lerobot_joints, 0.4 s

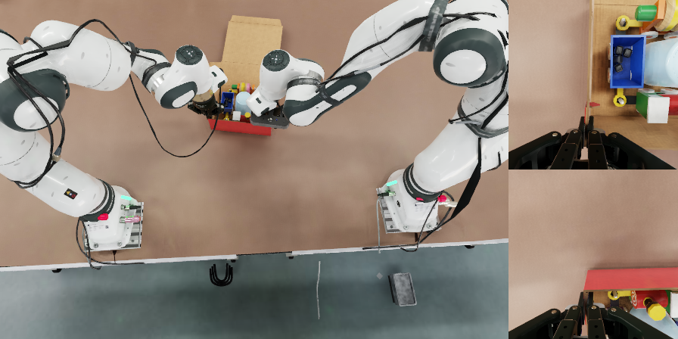R joints 18 22 40 -129 -24 145 -92, 266 -61 80, -1 0 -100, 18 98 0, 6. L joints -35 9 -16 -144 6 153 -46, 302 164 80, 1 0 -100, -17 -98 0, 6. Camera -255 16 1139, 31 0 -95, -6 -100 -1
{"right_j1.pos": 18.2, "right_j2.pos": 22.1, "right_j3.pos": 40.4, "right_j4.pos": -129.5, "right_j5.pos": -23.8, "right_j6.pos": 144.6, "right_j7.pos": -92.3, "right_grip.pos": 7, "left_j1.pos": -35.0, "left_j2.pos": 9.5, "left_j3.pos": -15.6, "left_j4.pos": -143.6, "left_j5.pos": 5.7, "left_j6.pos": 152.7, "left_j7.pos": -45.6, "left_grip.pos": 7}

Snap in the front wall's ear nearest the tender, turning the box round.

{"right_j1.pos": 18.2, "right_j2.pos": 22.1, "right_j3.pos": 40.4, "right_j4.pos": -129.6, "right_j5.pos": -23.9, "right_j6.pos": 144.5, "right_j7.pos": -92.1, "right_grip.pos": 0, "left_j1.pos": -34.9, "left_j2.pos": 10.6, "left_j3.pos": -15.4, "left_j4.pos": -141.9, "left_j5.pos": 5.9, "left_j6.pos": 151.6, "left_j7.pos": -45.5, "left_grip.pos": 0}
